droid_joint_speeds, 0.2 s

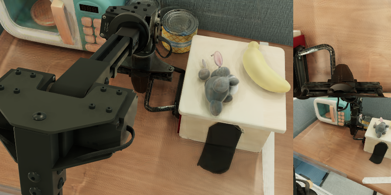R joints 2 25 3 5 58 -4, 370 23 42, -1 2 -100, -9 100 2, 0. Camera 16 -90 579, 52 15 -84, 28 -96 0

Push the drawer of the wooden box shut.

[-0.02, 0.01, -0.03, 0.00, 0.03, -0.01, 1.00]
